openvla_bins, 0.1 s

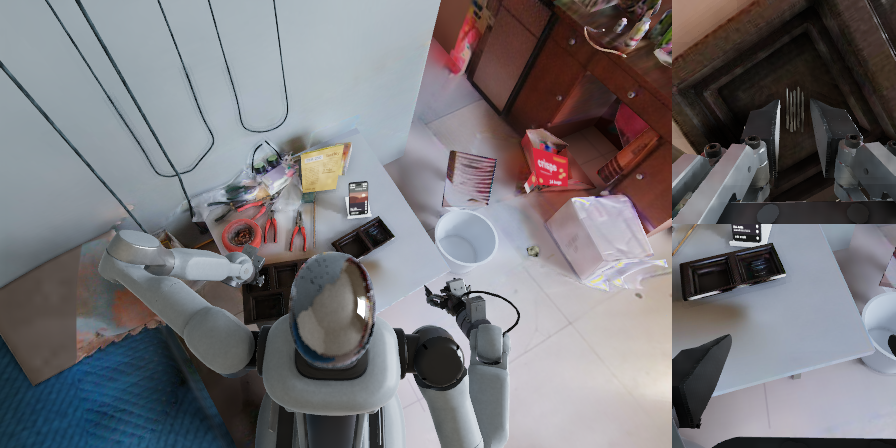R 329 186 1305, -21 -40 89, 97 -21 14, 98. L -292 218 1545, 7 29 95, 93 32 -17, 23. Camera 1485, 1 -47 -88

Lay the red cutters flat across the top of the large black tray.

128 128 128 128 128 128 255 128 127 127 128 128 128 61
